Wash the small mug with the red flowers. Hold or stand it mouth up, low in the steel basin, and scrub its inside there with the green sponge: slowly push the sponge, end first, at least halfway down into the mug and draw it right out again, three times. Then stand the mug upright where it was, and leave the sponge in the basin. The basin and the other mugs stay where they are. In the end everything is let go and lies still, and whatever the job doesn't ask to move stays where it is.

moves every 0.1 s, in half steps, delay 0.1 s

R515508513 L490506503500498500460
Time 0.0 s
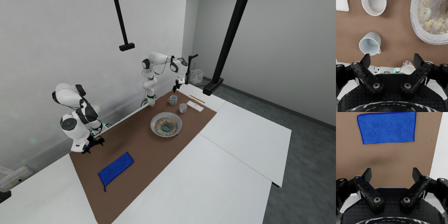C546 R364703350492599509424499435087e300640440 L523696522483598513438500421088e449641594

R533514526499498498500 L482512504501494497460
R570532557496496495500 L461524508503488496460
R600546582495494494500 L443534510502484495477
R620556608494492492500 L419546517502478490494
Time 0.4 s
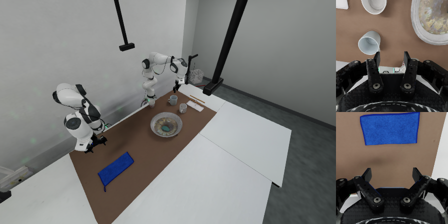C546 R372707354492599507425499434087e301640441 L521698522482597514441501419046e447641595

R626558621493492490500 L402552523501474488500
R624556626494492487500 L388556530501472488500
R620552626494494487500 L383560535500470487500
R617552625496494487500 L383562535500470487500
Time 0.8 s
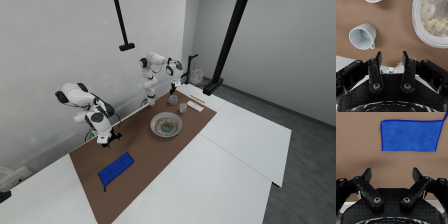C546 R394717371495600502429498429087e303640444 L509706524485598515452506413046e439640601

R616550624496494487500 L385564534500468487500
R619552620496494487500 L384566532500468487500
R624556617496494487500 L388566530498468487500
R629562613495494489500 L388566530498468487500
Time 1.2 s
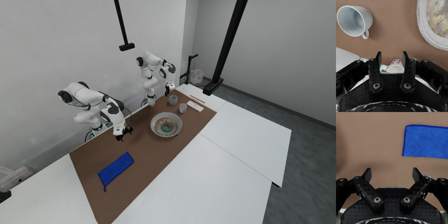C546 R412725389502600498432500426087e307641446 L494715527488598516465511407046e428640609

R633564609496492491500 L391564531498468487500
R635566603494492492500 L392564530498468487500
R637564598492492493500 L392562530498468487500
R642560595491492491500 L395562531498468487500
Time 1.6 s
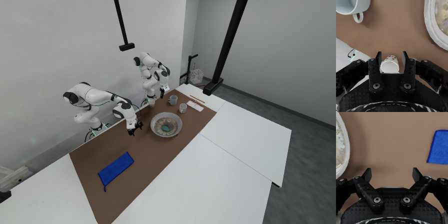C546 R431735408507600497436502423087e315644446 L478725530489598517480515403046e418642616

R644558594491492491500 L395562531498468487500
R648558594491492491500 L397562530497468486500
R649558596492492493500 L399564529497468486500
R654558596491492491500 L401564530497470486500
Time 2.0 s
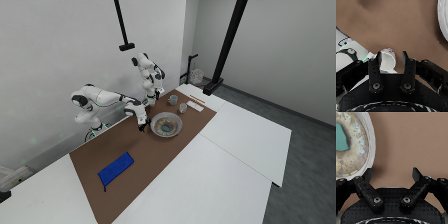C546 R450745425512599493440502420087e328650445 L463734533491598519495518402046e410645623

R656558597491492491500 L404564531497470486500
R656562597491492491500 L419564526497472486500
R656564597491492491500 L434564524497472486500
R643578584491494491500 L453562518497476488500
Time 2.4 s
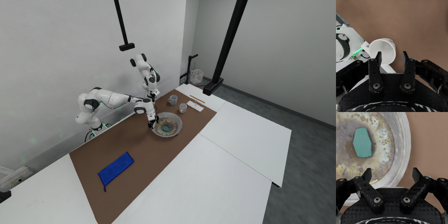C546 R470755442516598490445501417087e343661447 L450744536494598520509521403046e405648628

R629594568491494491500 L469558515496480491500
R594596538491496491500 L481550511495484494500
R571588517494498492500 L488542508495488494500
R547566500495500494500 L491534504496492495500
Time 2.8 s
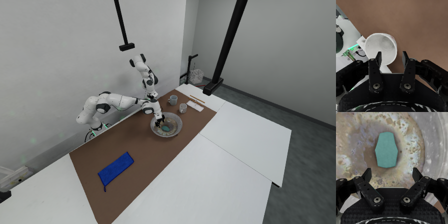C546 R483770452519597489448500415087e354674450 L446752538495598520517521404046e403650629

R531544491496500495500 L492530502496494495500
R522518491496502495500 L492520502495496498500
R519500493496502495500 L493514499495496498500
R516492497496502495500 L493508499495496498500
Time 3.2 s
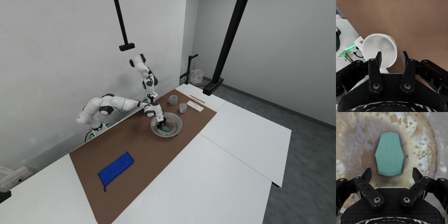C546 R485777452520597488448501415087e358680451 L446754538496598520518520404046e402650629

R516490497496502495500 L493506499
R514492497 L493506499
R512494497 L493506499
R508498498 L494504501
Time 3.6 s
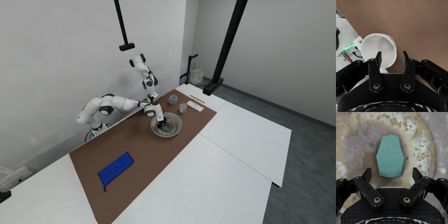C546 R487775451522597487448500415087e358680451 L446755538496598519519520404046e402650629

R505502497 L496502502
R504504498
R502504499 L501496502
L501496502
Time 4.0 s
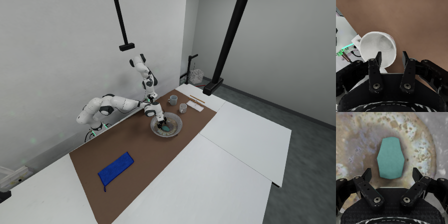C546 R487776451522597486447500415087e358680451 L445756538496598518520519404046e402650630

hold
hold
hold
hold
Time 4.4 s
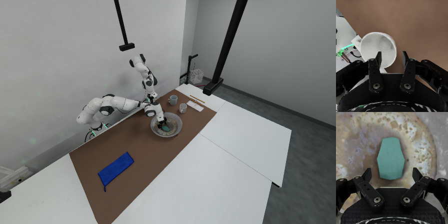C546 R487776451522597486447500415087e358681451 L445755538497598517520518404046e401651631

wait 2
R498504501 L498516501
R498508501500504500500 L498528501
R498512501 L500536500
R501514502500506500500 L501536497
R500514500 L500534496
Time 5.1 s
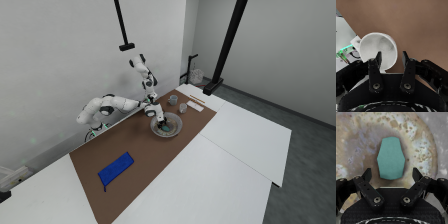C546 R487777451522597486446500416087e359681451 L445759539498598517520517404046e401651630

R502512499 L499530494
R504510498500504500500 L498530492
R504508498 L497524490
R504508500 L496524491
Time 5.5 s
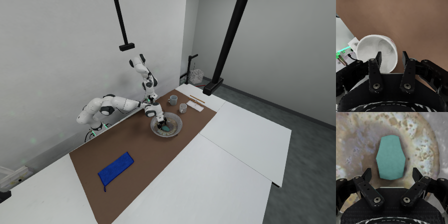C546 R487778451521597486444500417087e359682452 L446762539498599517521517404046e401651630

R504508500 L496524491
R504506500 L496522491
R504504498 L496518491
R504504498 L496514491
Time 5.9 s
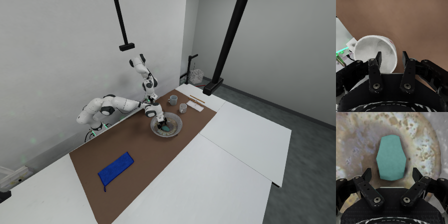C546 R487779452521597486444500417087e359682452 L446763539498599517520517404046e402650629

L497510490
L497510490
L496508491
L496506493
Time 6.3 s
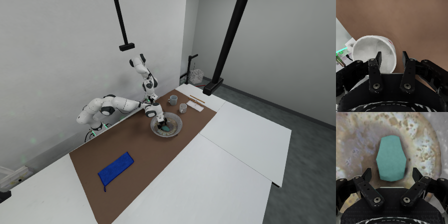C546 R488779451521597486444500417087e359683452 L445765539497598517520517404046e403649627

L496500493
L499496494
L500494496
L502494499
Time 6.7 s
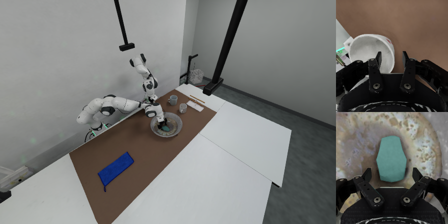C546 R488779451521597486444500417087e360683452 L445765538496598518519518404046e404648626

L504496503
L504498503
L504498505
L504498505
L504498505
L504498505
R497500499500502500460 L504498505502500499460
R497500499500502500460 L504498505502500499460
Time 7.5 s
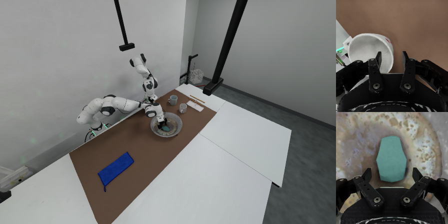C546 R488779451521597486444500417087e360683452 L445765538496598518519518404044e404648626

R498500501500500500460 L504498503502500499460
R498498501500500500460 L504498503500500500473
R498498501500500500460 L503498501500500500490
R496500502500500500460 L501498502500502500492
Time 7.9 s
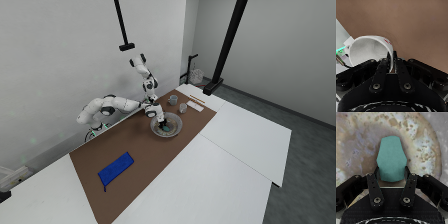C546 R488779451521597485443500418054e360683452 L445765538496598518520518404008e404648625

R496500502500500500460 L501498502500502500492
R496500502500500500460 L501498502500502500492
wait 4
R497470499 L502476499
R495440498 L502454499
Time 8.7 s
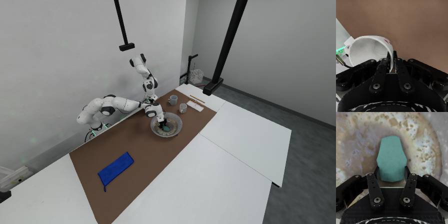C546 R488779451521597485443500418054e359683452 L445765538495598518520519404008e404648626

R493412495513510505490 L505406493
R487390491528522511490 L509368487
R483382488545532514490 L534366450
R486382485554536516490 L557380416
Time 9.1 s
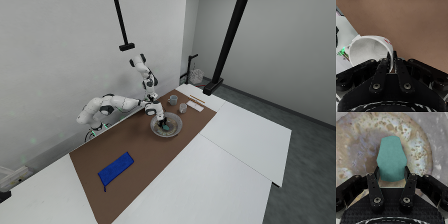C546 R487767450517598490436504423054e358680450 L446750537495598519519519404008e403649627

R485390478558538514490 L580424381
R487398478560538513490 L593464357
R487410478562540512490 L597494339505500506492
R489416478563540511490 L596512324507500510492
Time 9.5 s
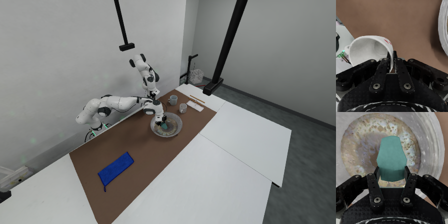C546 R483751445510599513421515441054e356679444 L459737522501599516520515403008e409646617

R492426479563540511490 L595518316505500511492
R497434479565538510490 L592516310504498509492
R500444482565538510490 L589512309502498508492
R500448482564538509490 L588508310500498509492
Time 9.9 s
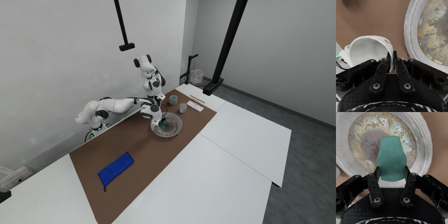C546 R479741440508593537409522465054e355681436 L475737500500598518519518403008e430641596

R502454486564540509490 L585514314500496509492
R501456488564540509490 L585520318500496509492
R501458493564540509490 L573554335500496509492
R499462498564538509490 L560586349500496509492
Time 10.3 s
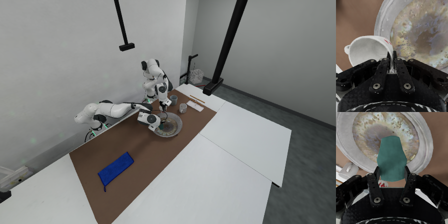C546 R479737437514580558403522493054e354683428 L491737478500598518518517403008e453647578

R499466503564538509490 L532610382502496508492
R502470504563540510490 L513618413502496508492
R503472505561542510490 L498606441501496506492
R500472504561542510490 L491590455
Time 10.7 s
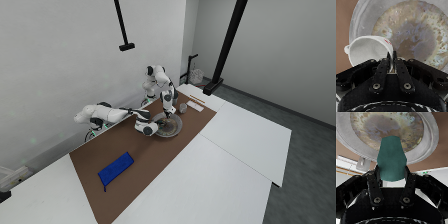C546 R479735436522562575403513518054e350682421 L498752466497598519518519404008e466656566

R498470505558542509490 L489570468
R494468505558542509490 L485558474
R490470503541530507490 L484550477
R489472501523520502490 L482548477
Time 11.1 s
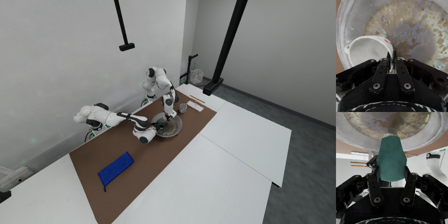C546 R480735436534542584408498538054e346680417 L498758464496598519518519404008e469660563

R492470502513512498490 L481546480
R498466501507508496490 L480546483
R500466500506506495490 L480540483
R501468497506506495490 L480536483
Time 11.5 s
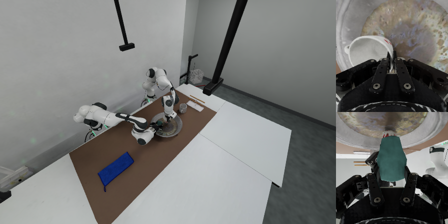C546 R479734437536541584409496541054e344678416 L499761464496598519518519404008e469661562

R500476496506504495490 L480532483
R497484495505502496490 L480530483
R498494496 L479530484
L479530484
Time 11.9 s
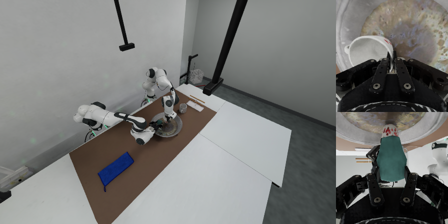C546 R479731436538538584410495543054e343676416 L498761463496598519519519404008e469661562

L482528486
R504502503 L489520492
L496508497
hold
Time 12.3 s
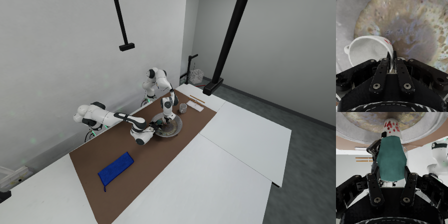C546 R478731437538537584410496543054e342676416 L496764462496598518519518404008e469662560

hold
hold
L502500499500500500532
L502500499500500500532
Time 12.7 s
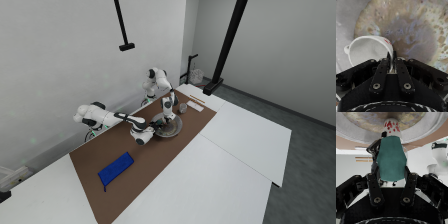C546 R478731437538537584410497543054e342676416 L496764462496598518519518404008e469662560

L502500499500500500532
L500500500500500500520
L500500500500500500506
hold
